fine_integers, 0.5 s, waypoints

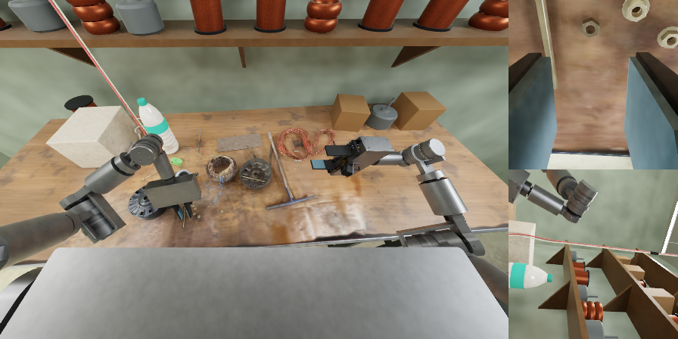R 367 -188 274, -12 98 16, -15 -18 97, 68. L 294 260 46, -38 -9 -92, 21 -98 1, 24. Base. Head 0 54. Camera 77 1 633, 58 1 -82, 0 -100 -1
36733,-18760,27437,-2964,19866,23599,6754,29364,26024,4558,30101,3110,-6076,2429,0,0,0,-4,9494

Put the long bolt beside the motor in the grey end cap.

36737,-18758,27437,-2955,19868,23613,6755,28401,27081,3925,30271,2656,-6380,2330,1,2,2,-2,9477
